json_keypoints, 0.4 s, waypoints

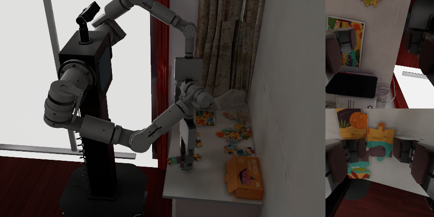R 517 -203 19, 0 -1 -100, 27 -96 1, 61. L 500 182 121, 2 -20 -98, -99 -13 1, 102. Camera 539 -1560 1284, -9 82 -56, 99 10 0
{"right": {"points": [517.2, -202.5, 139.1, 505.4, -164.2, 18.9, 527.7, -242.4, 19.4]}, "left": {"points": [497.5, 205.8, 238.6, 439.6, 173.8, 121.5, 560.0, 189.9, 120.5]}}

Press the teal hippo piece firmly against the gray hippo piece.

{"right": {"points": [520.6, -212.9, 147.3, 505.2, -161.5, 27.0, 535.1, -265.9, 27.6]}, "left": {"points": [499.2, 204.6, 240.2, 441.9, 172.5, 122.9, 562.0, 188.4, 122.4]}}
